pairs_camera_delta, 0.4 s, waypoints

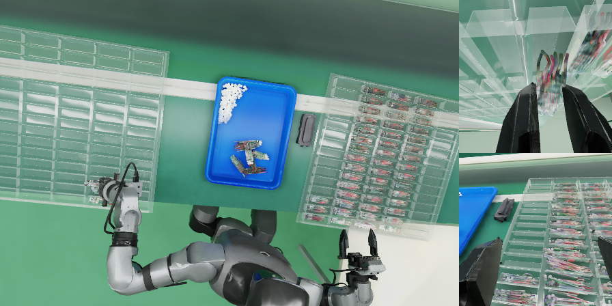R 378 235 920, 0 -100 10, 98 2 18, 80. L -385 93 940, -67 -15 73, -12 99 9, 20. Camera 991, 11 17 -98

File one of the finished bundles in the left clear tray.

R: position x=+0 y=+0 z=+0 | L: position x=-1 y=-1 z=+4 rotation rx=-0.1 ry=-0.2 rz=+0.0 grip=-20
